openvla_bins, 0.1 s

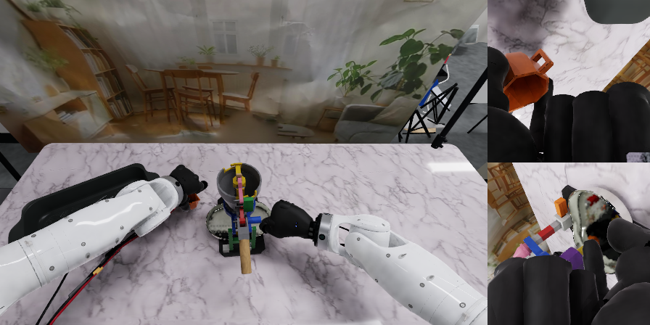R 83 167 715, -20 38 90, 86 52 -3, 18, tips -14 -134 184, 0 -163 191, -24 -135 99, -2 -129 88, 10 -129 84. L -166 109 783, -1 68 73, 21 -71 67, 38, tips -21 130 201, -6 175 192, -23 135 90, -9 132 79, 7 126 76. Camera 705, 1 -68 -73

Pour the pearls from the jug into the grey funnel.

128 128 128 128 128 128 58 128 128 128 128 128 128 128 128 128 128 128 128 128 128 128 128 134 122 129 124 125 65 128 128 128 128 128 128 128 128 128 128 128 128 128 128 128
